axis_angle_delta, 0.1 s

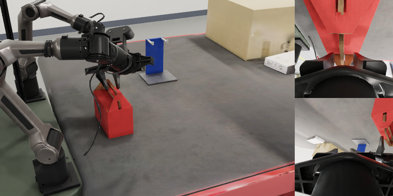R 293 -250 290, 65 46 -60, -72 62 -31, 26. L 262 -78 160, -1 -68 -73, 100 -1 0, 36. Camera -63 -1136 692, 35 81 -47, 92 -40 0

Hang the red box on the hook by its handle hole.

right position: 1.6 -2.9 8.4; rotation: -0.03 -0.84 -0.54 14.5; gripper: 2.6
left position: -0.3 0.1 -0.1; rotation: -0.90 -0.25 -0.35 0.8; gripper: 3.6
